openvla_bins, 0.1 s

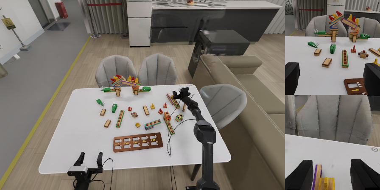R 297 -29 1102, -30 -49 82, 95 -21 22, 44. L -271 319 685, 2 -67 74, 100 1 -3, 80. Camera 907, 0 -69 -72

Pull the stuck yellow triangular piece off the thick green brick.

125 132 133 128 128 128 137 128 128 128 128 128 128 255
